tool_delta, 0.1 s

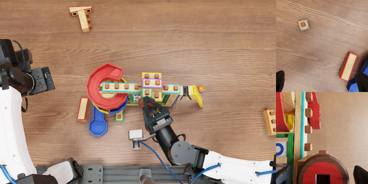R 37 686 183, -47 0 88, 0 -100 0, 72. L -306 689 243, -8 95 29, 95 -1 31, 83. Camera 910, 2 95 31, 100 -2 0

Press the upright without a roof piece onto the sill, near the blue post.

R498505479499499502501 L500500500500500500501
